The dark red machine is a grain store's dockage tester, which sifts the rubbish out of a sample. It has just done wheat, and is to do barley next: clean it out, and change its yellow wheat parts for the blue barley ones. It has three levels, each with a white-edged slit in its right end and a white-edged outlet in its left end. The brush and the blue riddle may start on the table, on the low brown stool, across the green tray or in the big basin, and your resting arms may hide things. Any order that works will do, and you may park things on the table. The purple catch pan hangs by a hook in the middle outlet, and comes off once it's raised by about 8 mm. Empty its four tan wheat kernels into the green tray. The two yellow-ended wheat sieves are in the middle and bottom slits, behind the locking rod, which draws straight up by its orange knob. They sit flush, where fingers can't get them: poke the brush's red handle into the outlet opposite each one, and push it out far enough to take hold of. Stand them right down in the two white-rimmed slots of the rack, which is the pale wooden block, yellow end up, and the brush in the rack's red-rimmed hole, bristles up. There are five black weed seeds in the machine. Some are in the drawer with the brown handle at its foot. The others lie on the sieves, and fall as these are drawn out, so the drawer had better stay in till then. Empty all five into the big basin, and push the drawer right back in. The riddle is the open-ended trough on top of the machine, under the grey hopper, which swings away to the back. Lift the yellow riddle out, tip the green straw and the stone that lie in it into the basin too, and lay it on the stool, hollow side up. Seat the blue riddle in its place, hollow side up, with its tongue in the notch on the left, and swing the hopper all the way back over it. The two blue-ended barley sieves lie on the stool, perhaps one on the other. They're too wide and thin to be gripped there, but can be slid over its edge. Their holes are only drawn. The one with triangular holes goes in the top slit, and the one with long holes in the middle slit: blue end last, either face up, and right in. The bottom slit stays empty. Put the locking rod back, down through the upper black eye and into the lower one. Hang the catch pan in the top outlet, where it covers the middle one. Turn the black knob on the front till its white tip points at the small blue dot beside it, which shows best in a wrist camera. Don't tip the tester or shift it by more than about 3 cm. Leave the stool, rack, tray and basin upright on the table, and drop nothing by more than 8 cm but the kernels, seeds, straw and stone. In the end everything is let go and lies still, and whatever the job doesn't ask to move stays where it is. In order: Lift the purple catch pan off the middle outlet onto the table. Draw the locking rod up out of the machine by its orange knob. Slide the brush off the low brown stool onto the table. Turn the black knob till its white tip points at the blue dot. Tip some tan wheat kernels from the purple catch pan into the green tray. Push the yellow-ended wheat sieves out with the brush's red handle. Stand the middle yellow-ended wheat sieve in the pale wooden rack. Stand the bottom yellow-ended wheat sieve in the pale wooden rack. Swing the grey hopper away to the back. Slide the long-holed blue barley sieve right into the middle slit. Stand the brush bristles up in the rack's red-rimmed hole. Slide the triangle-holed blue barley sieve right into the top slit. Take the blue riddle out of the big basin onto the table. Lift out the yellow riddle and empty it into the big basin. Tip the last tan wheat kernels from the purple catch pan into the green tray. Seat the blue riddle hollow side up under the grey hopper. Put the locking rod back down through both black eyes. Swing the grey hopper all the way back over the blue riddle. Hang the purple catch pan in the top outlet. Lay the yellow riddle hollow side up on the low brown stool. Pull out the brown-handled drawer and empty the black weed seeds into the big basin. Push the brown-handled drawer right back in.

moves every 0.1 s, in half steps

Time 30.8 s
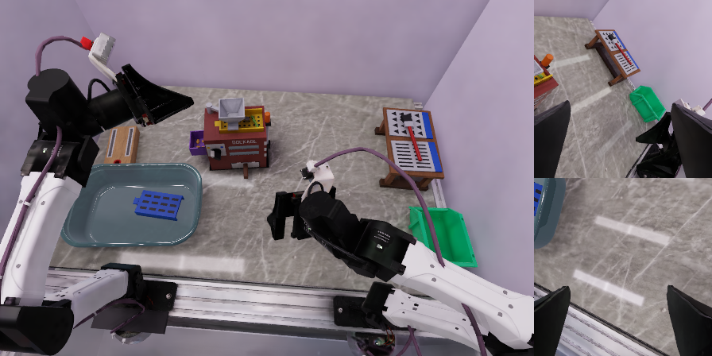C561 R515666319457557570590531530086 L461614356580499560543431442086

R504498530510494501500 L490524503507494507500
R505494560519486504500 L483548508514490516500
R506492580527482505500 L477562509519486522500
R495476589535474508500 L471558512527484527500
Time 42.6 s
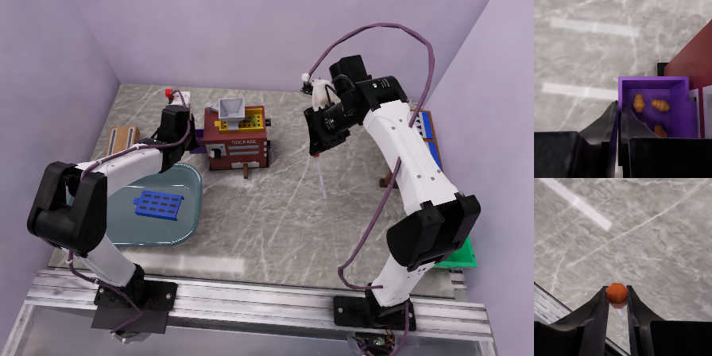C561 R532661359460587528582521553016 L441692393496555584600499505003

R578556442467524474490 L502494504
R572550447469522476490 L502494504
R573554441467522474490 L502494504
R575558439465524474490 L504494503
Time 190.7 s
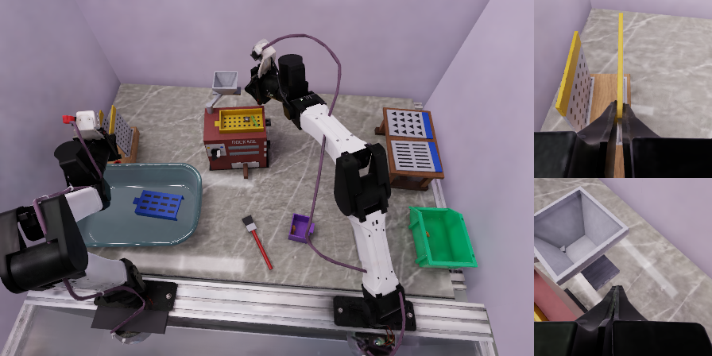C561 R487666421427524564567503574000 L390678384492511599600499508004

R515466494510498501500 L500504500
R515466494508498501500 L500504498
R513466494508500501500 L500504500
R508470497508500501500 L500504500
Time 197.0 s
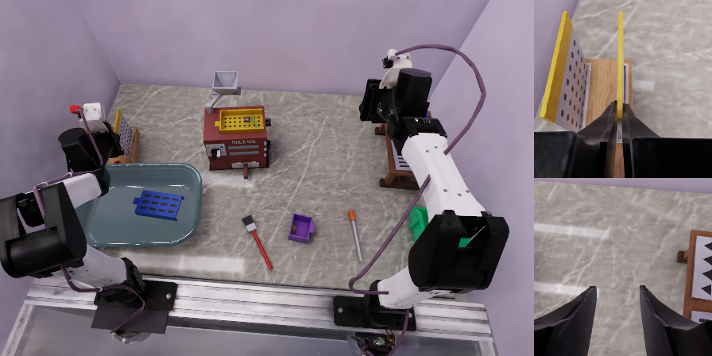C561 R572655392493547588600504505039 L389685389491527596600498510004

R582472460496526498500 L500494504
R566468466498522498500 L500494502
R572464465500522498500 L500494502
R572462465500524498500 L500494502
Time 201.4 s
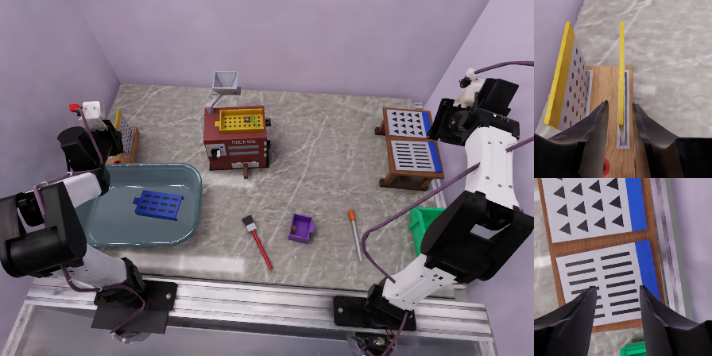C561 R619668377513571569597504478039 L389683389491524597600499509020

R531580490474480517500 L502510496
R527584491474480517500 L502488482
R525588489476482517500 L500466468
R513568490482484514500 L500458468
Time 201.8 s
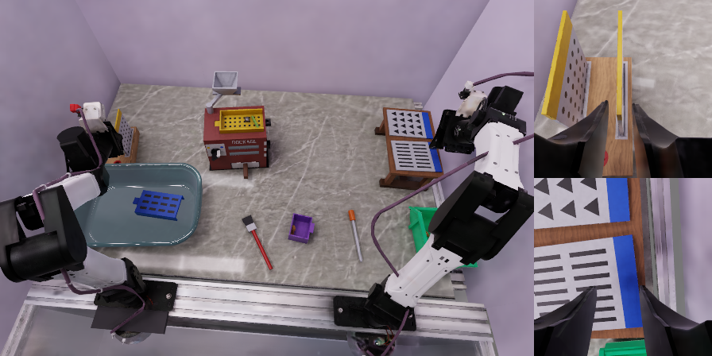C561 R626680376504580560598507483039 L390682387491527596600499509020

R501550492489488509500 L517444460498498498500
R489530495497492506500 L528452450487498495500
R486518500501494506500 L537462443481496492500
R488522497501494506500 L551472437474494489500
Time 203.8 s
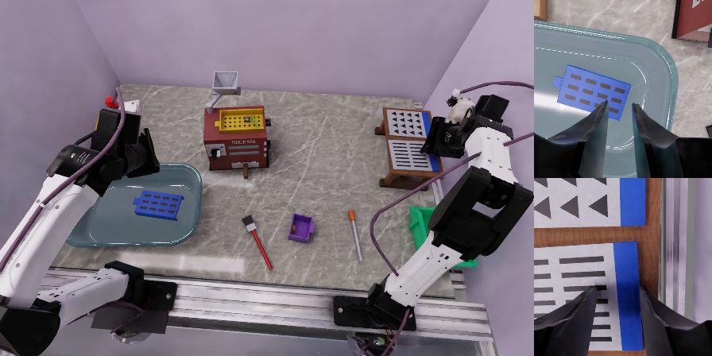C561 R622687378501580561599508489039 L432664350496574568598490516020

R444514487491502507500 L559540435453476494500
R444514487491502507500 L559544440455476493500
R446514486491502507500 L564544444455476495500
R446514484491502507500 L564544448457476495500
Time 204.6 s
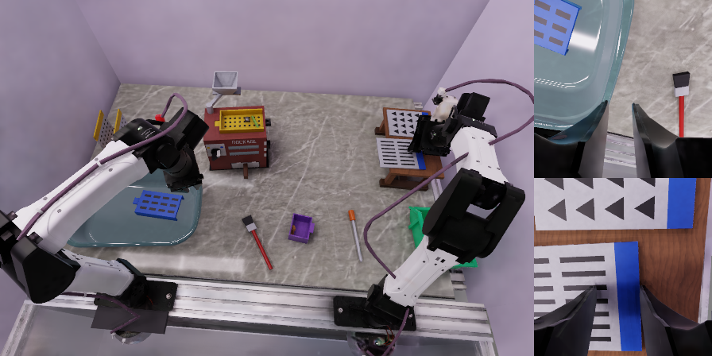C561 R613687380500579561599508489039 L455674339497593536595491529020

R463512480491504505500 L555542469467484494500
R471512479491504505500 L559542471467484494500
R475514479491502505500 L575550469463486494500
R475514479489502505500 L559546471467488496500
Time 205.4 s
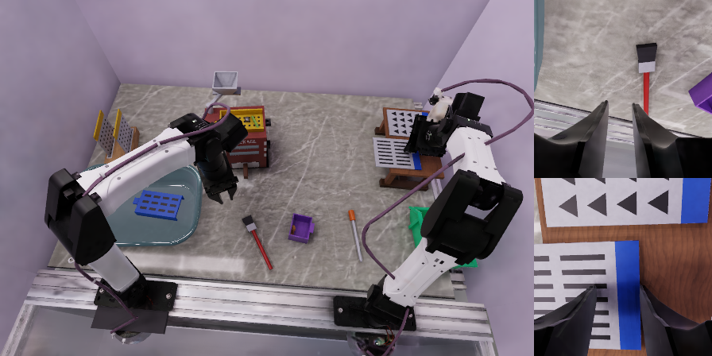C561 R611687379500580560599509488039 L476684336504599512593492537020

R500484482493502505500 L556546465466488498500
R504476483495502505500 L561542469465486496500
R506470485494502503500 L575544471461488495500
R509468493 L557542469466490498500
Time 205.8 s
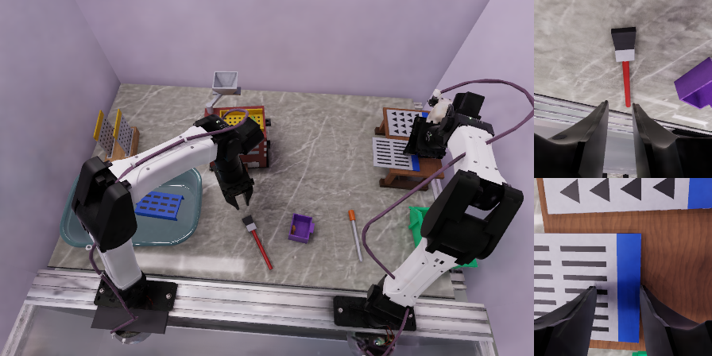C561 R610687376498583556599511487039 L486690335508600500591493540020

R498454496 L529532470474490501500
R486444500 L507516475482492504500
R478436501508500497500 L498506480488492503500
R482434504510500497500 L496506482491494505500
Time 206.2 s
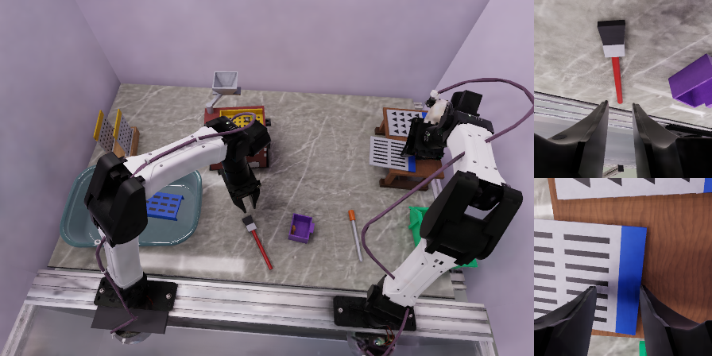C561 R606686374496585552599512488039 L489692334509600496591494542020

R487428506512500497500 L494508483491494507500
R493430507513502494500 L494508483491494507500
R495434507511504495500 L494508483491494507500
R493438507511502495500 L492508485491496505500
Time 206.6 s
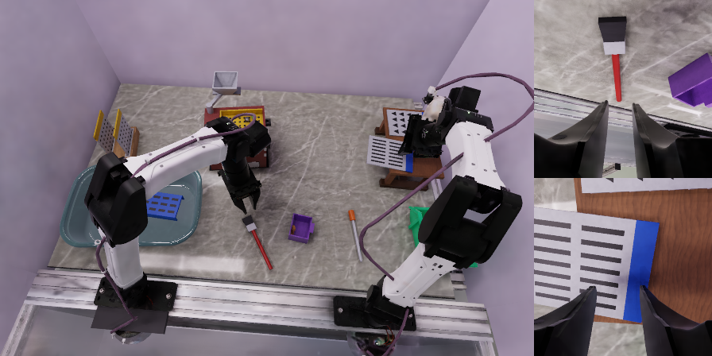C561 R603682374495585553599512488039 L489692333508599494590495544020

R497440508511504495500 L493508489493498505500
R499442508513504494500 L493508493495500505500
R501440508513504494500 L494506497
R501440510513504492500 L496504498
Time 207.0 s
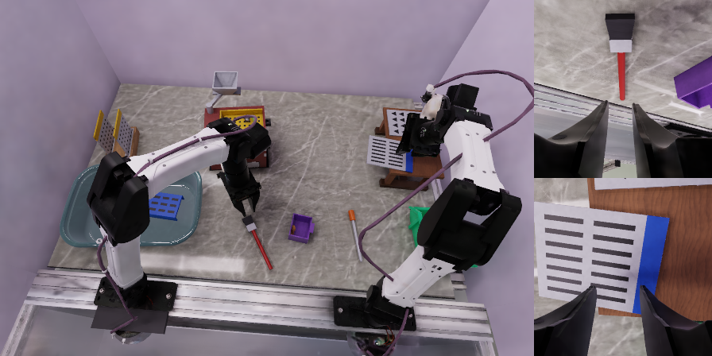C561 R601680373495585553598513488039 L488693331506599491590498544020

R505446509513502492500
R509452511511502493500
R512454513511502495500
R514454512513504494500
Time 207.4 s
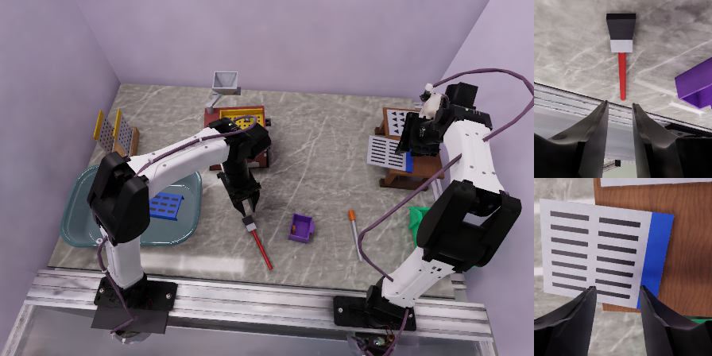C561 R600679373495585552598513488039 L488693331506599491590498544020

R514454514513504492500
R512460513511502495500
R511470511509502495500
R507484505506502497500
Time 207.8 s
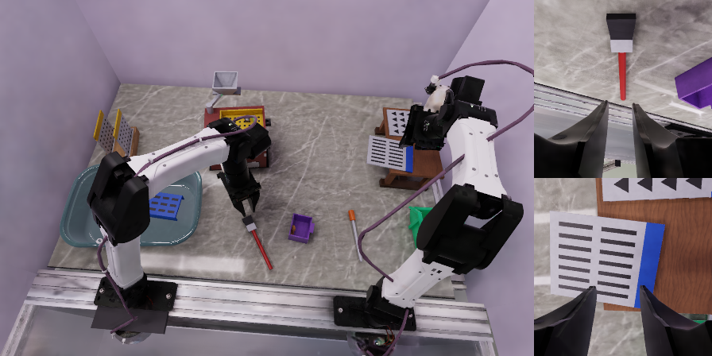C561 R601673374498582557599511488039 L488693331506599491590498544020

R504500500
R504506500
R504508500
R502508500
R502508500
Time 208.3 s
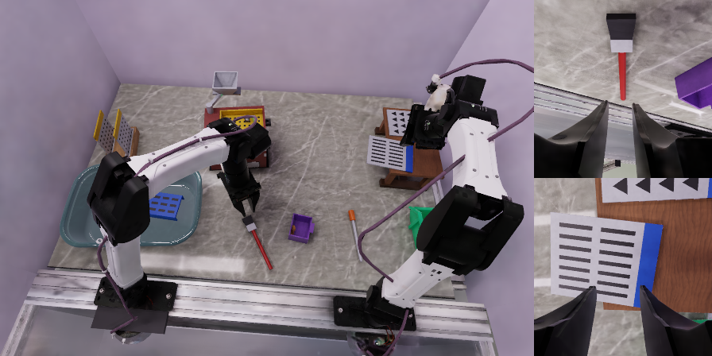C561 R602673374499582557599510488039 L488693331506599491590498544020

R502508500
R502508500
R500508498
R500508498
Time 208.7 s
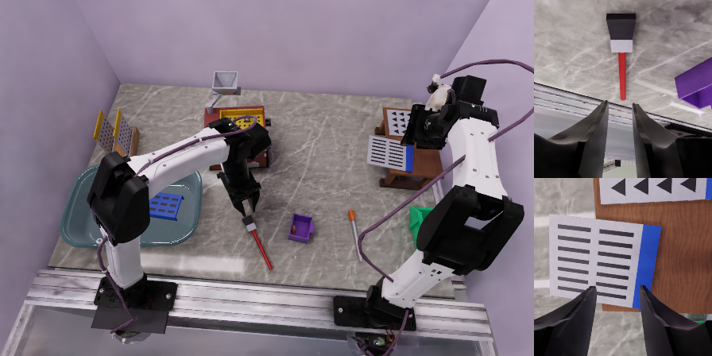C561 R602673375499582558599510487039 L488693331506599491590498544020

R500506498
R500504500
hold
hold
R491500505498498484500 L511524507505500495522
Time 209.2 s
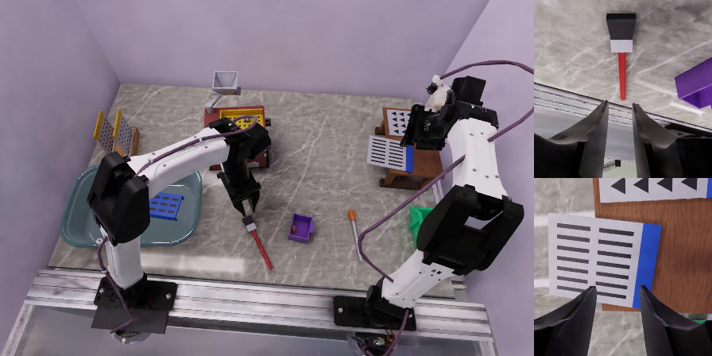C561 R602673374499582557599510487039 L488693331506599491590498544023

R479498511498498468500 L522546515509500491522
R470496516498496454500 L522568513509500491517
R462488519500494448500 L522574512507498491500
R472478519503496441500 L512576499502500498500
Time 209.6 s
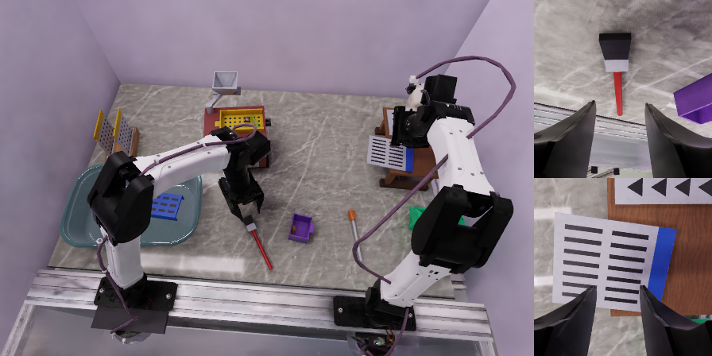C561 R595675377511583555599493491039 L489701332508599493589495544042

R486472520505498439500 L503578488497500504500
R490474519504500435500 L501558488
R490474519504500435500 L503536492
R490474517502500435500 L510528503502498498500
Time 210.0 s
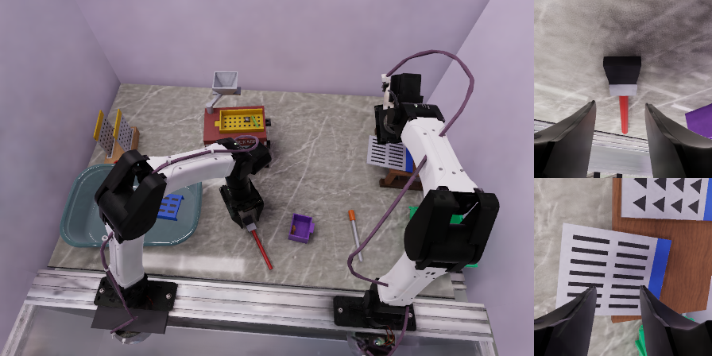C561 R590673379531577557594467494039 L488708330506599491590498544042

R490474517502500435500 L517534506505498493500
R490476517502500435500 L510542499502498498500
R488482518500502434500 L503546492498498502500
R486488518498502434500 L503534492
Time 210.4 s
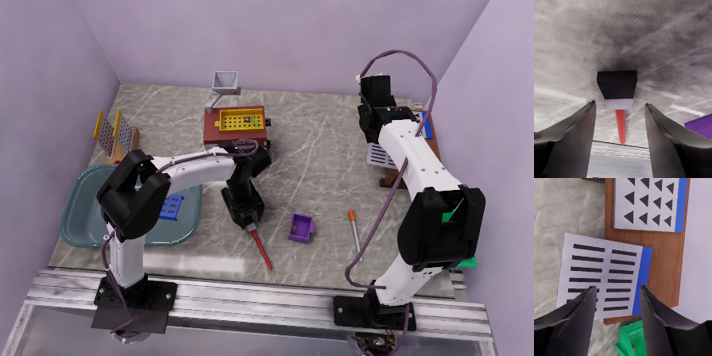C561 R586668382548564560582443496039 L489713330507599492590497543042

R486492520496502432500 L503522494
R486498520496502432500 L503514496
R484496518496504432500 L504510498
R482494514498504432500 L502510496
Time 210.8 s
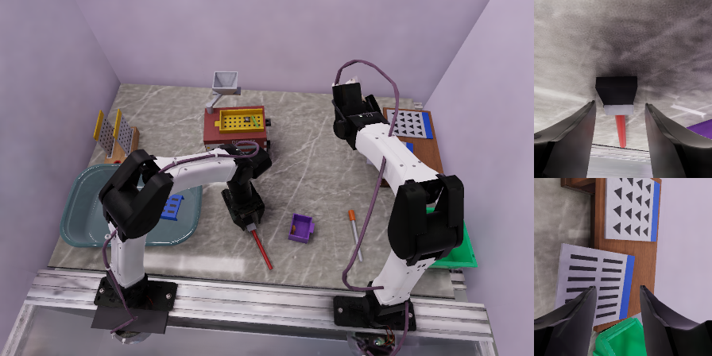C561 R581668385562549561563422498039 L489714330507599492590497543042

R479492513498504434500 L502510496
R476496505498502434500 L502510496
R476500501498504434500 L502508496
R472512487500504434500 L500504498
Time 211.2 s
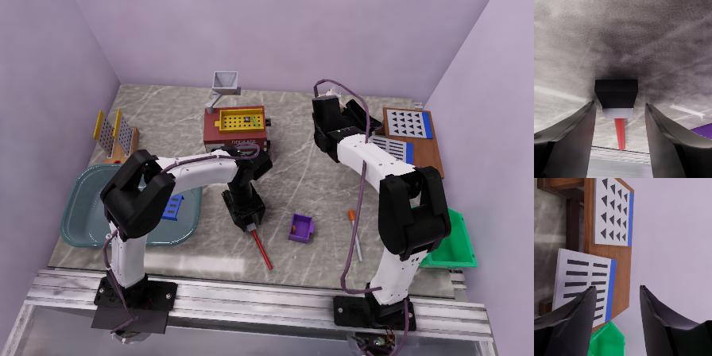C561 R577669386572531562539408501039 L489715330507599492590498544042

R467522478500504436500
R476514481502504451500
R479508478506506463500
R485500480509506473500
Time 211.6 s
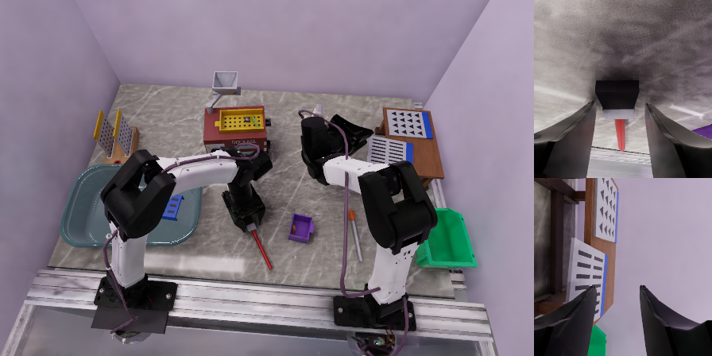C561 R573674383576514564516401502039 L489715330507599492590498544042

R487506473507506477500
R485518476502504480500
R483520480500504482500
R486518482500504486500
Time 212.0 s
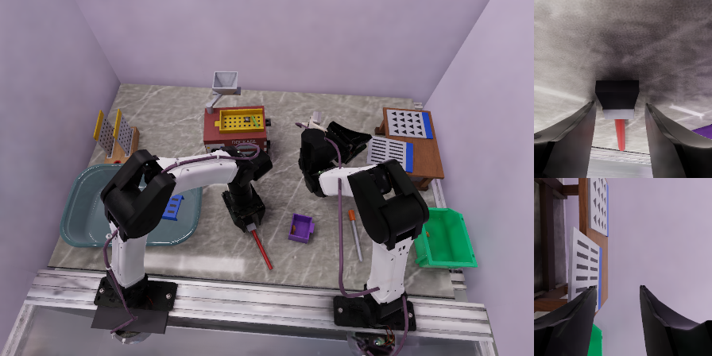C561 R572675380577506563508400500039 L489715330507599492590498544042

R488516483499504488500
R488518481499502488500
R486520484497502488500
R486522484495500489500
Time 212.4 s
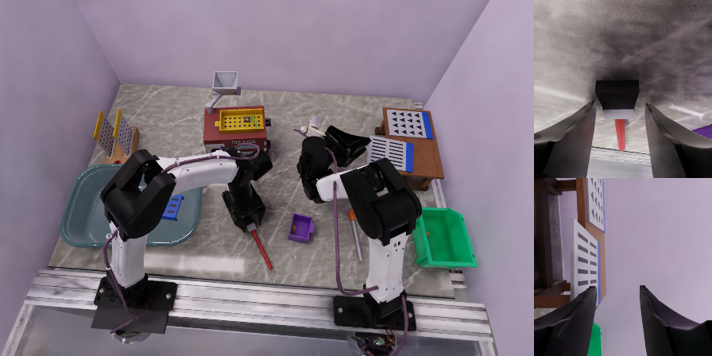C561 R571677378578502563504400498039 L489715330507599492590498544042

R487520490495500491500
R489514493495500493500
R492512497495500495500
R492514497493500495500
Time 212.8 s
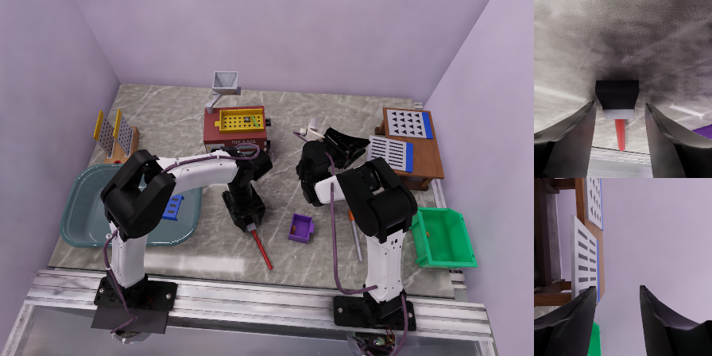C561 R571676377578500563502400497039 L489715330507599492590498544042

R492516497493500495500
R492518497491500495500
R492518497492500497500
R494512499494500497500
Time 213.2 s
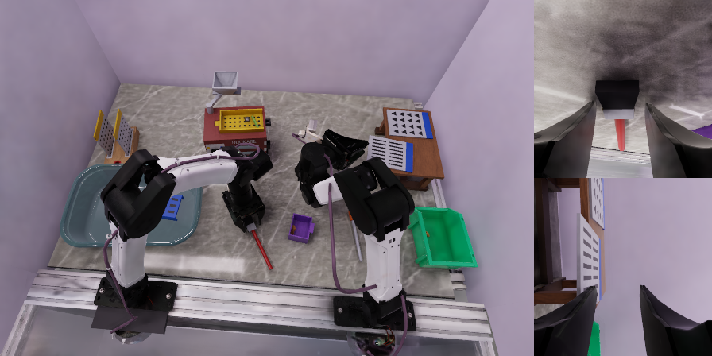C561 R570678377578500563501400499039 L489715330507599492590498544042

R496506500
R500504500
hold
hold
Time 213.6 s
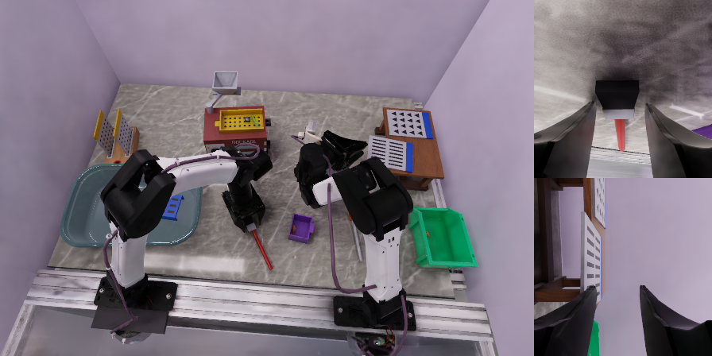C561 R570679377578500563500400500039 L489715330507599492590498544042

hold
R500514502504500502500 L500500500500500500460
R500530502509500505500 L500500500500500500460
R500550502504500503500 L500500500500500500471
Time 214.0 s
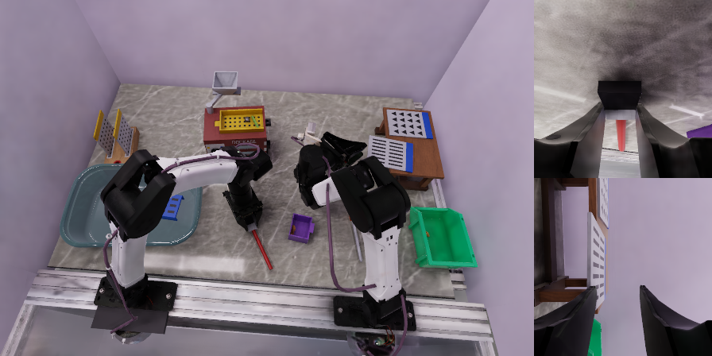C561 R569682377578500563500400501039 L489715330507599492590498544025

R500560500500500500500 L500500500500500500476
R500540500 L500500500500500500476
R500518500506500503500 L500500500500500500476
R500498500509500505500 L497470504
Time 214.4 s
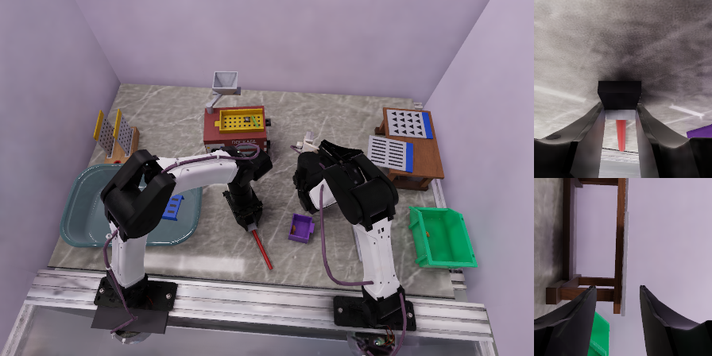C561 R570689377578501563498400505039 L489715330507599492590498544025

R500488500511500505500 L493442511502500498490
R500490500509500505500 L493420513503500496490
R510490501511498505500 L491398529511500489490
R519490504509498505500 L487384546518500484490
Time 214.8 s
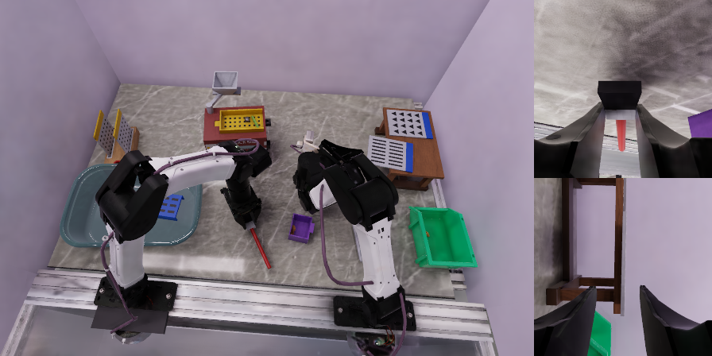C561 R570689377578501563499400503039 L488708330507599492590498544025

R529490505509496505500 L476384553520500483490
R527490507506496503500 L479406545516502486490
R531488506508496503500 L477412539517504488490
R531484506509496505500 L470412536517506490490
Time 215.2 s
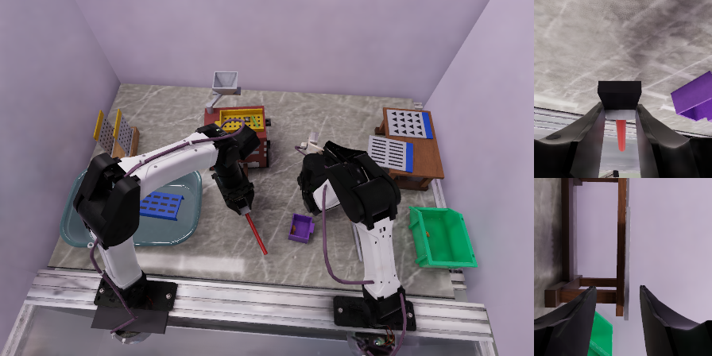C561 R573690376578501562499400503039 L485696335513599498589490545025

R533482506508496503500 L467400540521506487490
R527482505506496503500 L473408540521504487490
R527478507508496503500 L467406540525504487490
R529476507508496503500 L460410537527504489490
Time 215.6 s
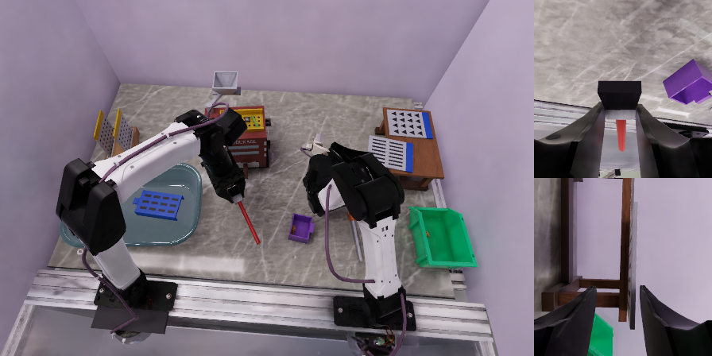C561 R577691376578502563499400504039 L480686339518598505588482543025

R533474504511496505500 L450406540529504488490
R527472505511496505500 L458416539527504491490
R531472502511498505500 L455418548533504490490
R532472500511500505500 L450426554537504491490
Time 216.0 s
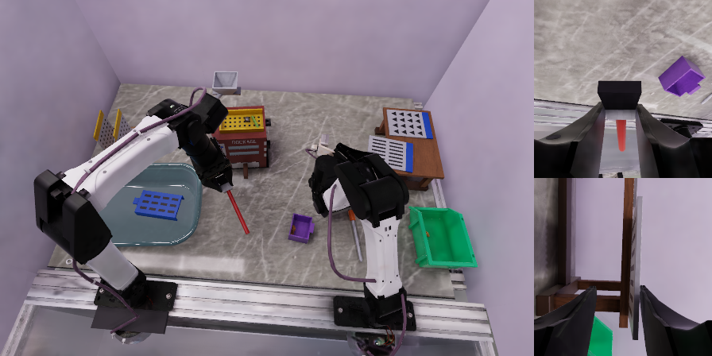C561 R582691375578502562499400505039 L473676343522597513588475541025

R538474497510500503500 L441428563543504491490
R530474498510500503500 L452438556537504493490
R518472502511498505500 L453444564544504495490
R509470505510498503500 L450454570546504496490
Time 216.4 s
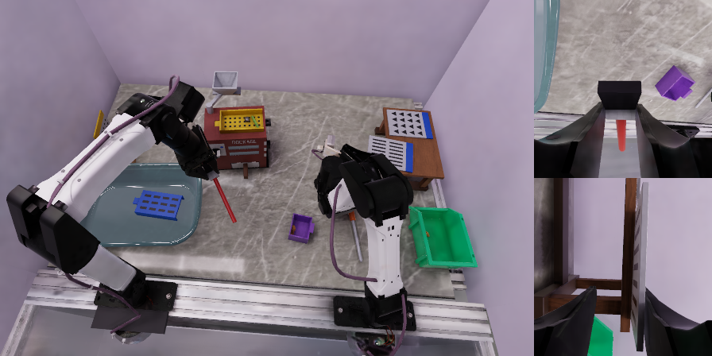C561 R585692374579502561499400505039 L466670349525593526587467537025

R505472505510498503500 L445456579548504496490
R503474506508498503500 L431456583552502500490
R503474506508496503500 L429454583557502501490
R503476506508498503500 L435458578555502503490
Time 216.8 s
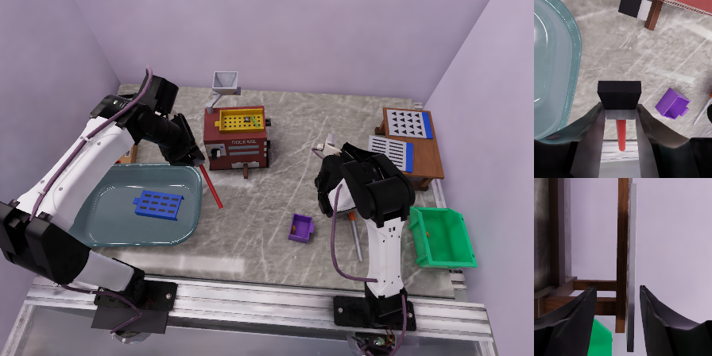C561 R585689375579501562500400502039 L455666357525588542586460532025

R502484504506498501500 L431454577555502507490
R502496502 L427448579558500509490
L428450575556500511490
R502504500 L422446572556498513490
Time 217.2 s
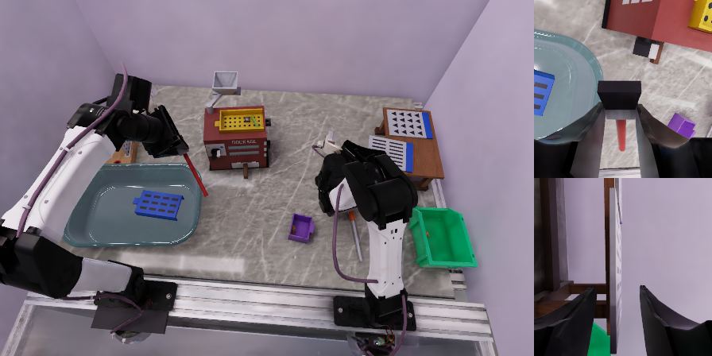C561 R585687375578500563500400500039 L445663363522579557587458526025

R502504500 L420440568558498517490
R500506500 L423438564556496517490
R500506500 L417434560557494521490
R500506500 L412430559555494524490
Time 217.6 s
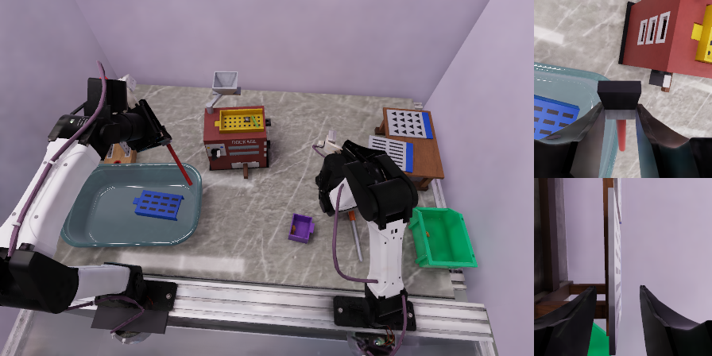C561 R585687375578500563500400499039 L434659368515569571589459521025

R500506500 L416434554553494524490
R500506500 L409436551552492528490
R500506500 L407440547554490530490
R500506500 L415442545550490528490
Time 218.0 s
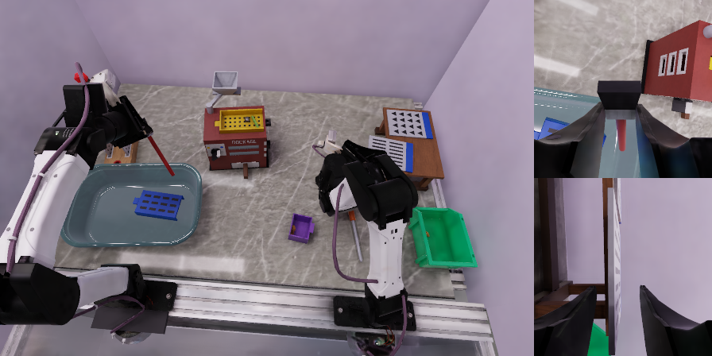C561 R585687375578500563500400499039 L422657371506559581592465519025

R500506500 L417446544548490529490
R500506500 L423446546546492529490
R500506500 L425458547546490529490
R500504500 L423464546544490529490
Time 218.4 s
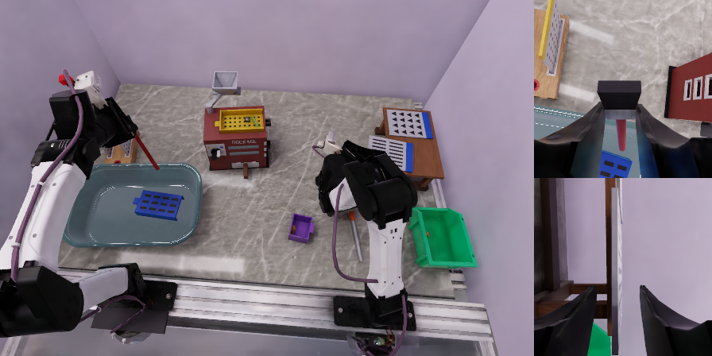C561 R585688375578500563500400500039 L412658374497550587594472519025

L423468544544490529490
L423468544544488531490
L422472540544488531490
L424474537544488531490
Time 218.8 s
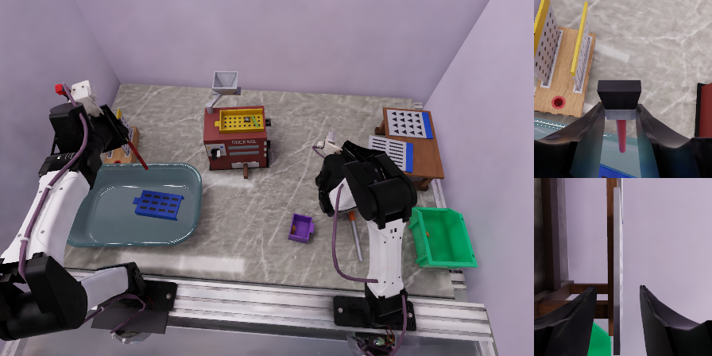C561 R585688375578500563500400500039 L403664376489543590596480521026

L421476532546488533490
L421474530546486535490
L439460529542490529490
L445456525540490529490
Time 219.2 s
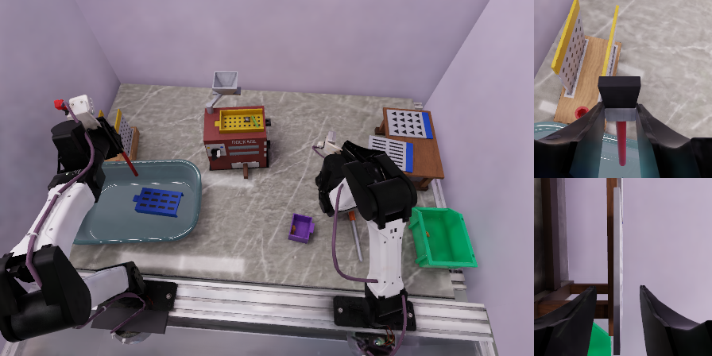C561 R585688375578500563500400500039 L395670377482534592596487524026

L446454523538490528490
L443466515535488526490
L451466514529488523490
L457464513529490521490
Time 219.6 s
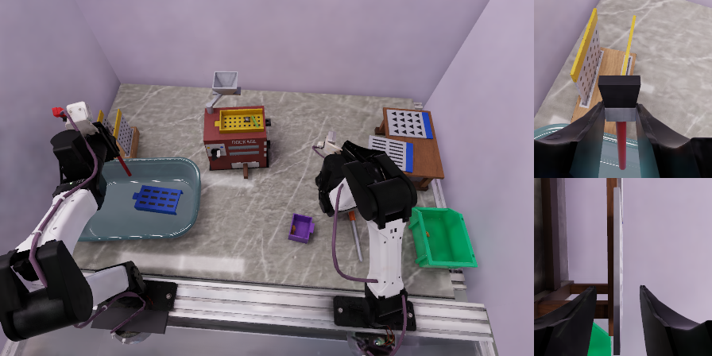C561 R585688375578500563500400500039 L391672376477526594596492526026

L461460513526490519490
L461464509526490519490
L461468509524490517490
L463468509522492517490
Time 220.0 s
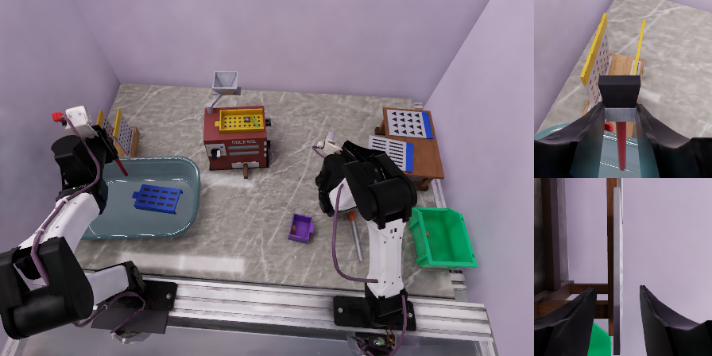C561 R585688375578500563500400500039 L388673376474521594596494527026

L464470506522492517490
L466468506520492516490
L473466507520494514490
L477462511518494512490
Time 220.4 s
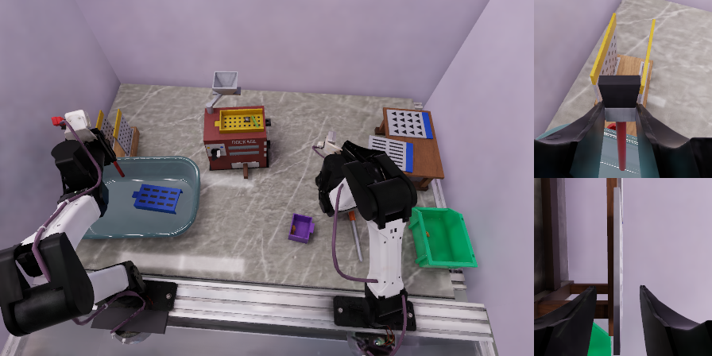C561 R585688375578500563500400500039 L386674375472519594596497529025

L479462511518494512490
L481462510517494510490
L481462510517496510490
L481462510517496510490
